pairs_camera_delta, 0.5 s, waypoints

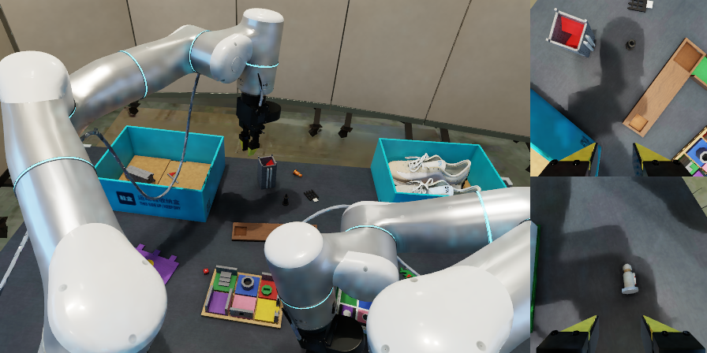R 137 403 800, 29 77 56, -38 63 -67, 36. L -54 -77 1071, -10 79 60, 56 55 -62, 30. Camera 911, 4 -75 -66

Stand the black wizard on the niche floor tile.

R: position x=+25 y=+32 z=-1 rotation rx=-3.0 ry=-3.7 rz=-5.2 grip=+1 | L: position x=+80 y=+45 z=+72 rotation rx=+0.0 ry=-5.6 rz=-3.0 grip=-1
